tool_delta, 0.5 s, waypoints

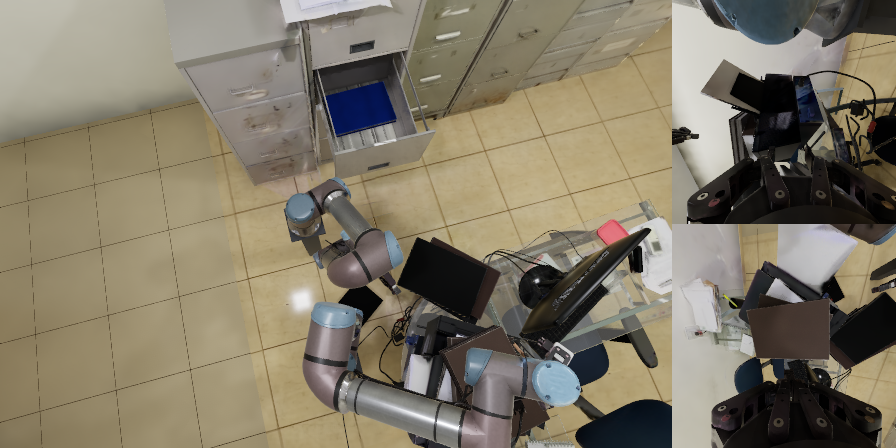R 504 972 -182, 33 93 -15, -26 25 93, 1. L 239 1400 64, 62 8 -78, -4 100 6, 51. Camera 2306, 0 97 24, 100 0 0

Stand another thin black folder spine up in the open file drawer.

R500500500500500500499 L442505495508500500501
